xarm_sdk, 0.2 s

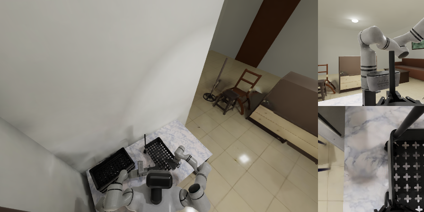R 303 -181 96, 0 0 -100, 80 59 0, 7. L 225 -58 265, 21 -98 0, -98 -21 0, 11. Camera -114 7 1340, 70 -1 -71, 1 -100 3
right.set_servo_cartesian([303.2, -180.9, 96.4, 180.0, -0.3, 126.4])
right.set_gripper_position(91)
left.set_servo_cartesian([224.5, -57.6, 264.8, -163.5, -89.8, -94.4])
left.set_gripper_position(145)

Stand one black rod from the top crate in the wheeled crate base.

right.set_servo_cartesian([303.2, -180.9, 96.4, 180.1, -0.2, 126.5])
right.set_gripper_position(0)
left.set_servo_cartesian([224.6, -57.4, 258.4, -163.3, -89.7, -94.6])
left.set_gripper_position(0)
